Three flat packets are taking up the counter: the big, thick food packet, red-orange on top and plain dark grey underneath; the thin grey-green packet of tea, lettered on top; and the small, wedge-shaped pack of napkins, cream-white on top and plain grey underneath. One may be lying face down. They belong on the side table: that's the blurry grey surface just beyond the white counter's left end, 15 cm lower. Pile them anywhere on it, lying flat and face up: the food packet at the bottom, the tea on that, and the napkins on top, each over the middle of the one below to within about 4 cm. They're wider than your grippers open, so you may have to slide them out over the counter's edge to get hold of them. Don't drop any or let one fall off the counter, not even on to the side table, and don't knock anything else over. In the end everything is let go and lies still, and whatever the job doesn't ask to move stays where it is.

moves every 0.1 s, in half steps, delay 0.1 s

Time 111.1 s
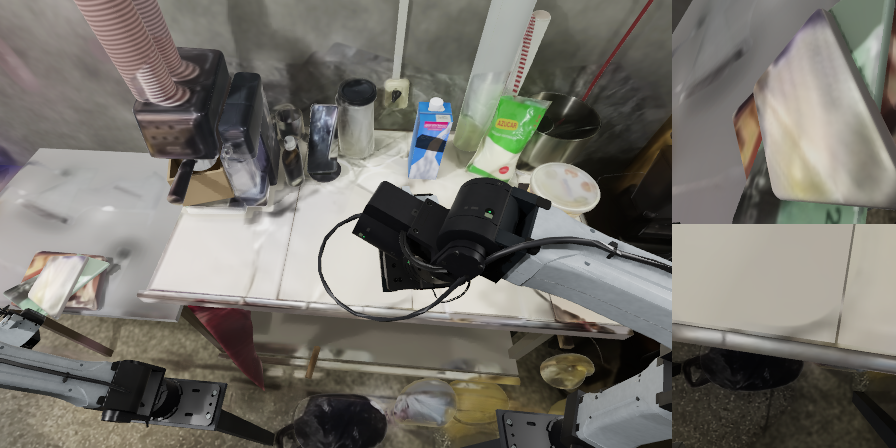C554 R524625315497590542600500507063 L316682323478539589558579480062

done
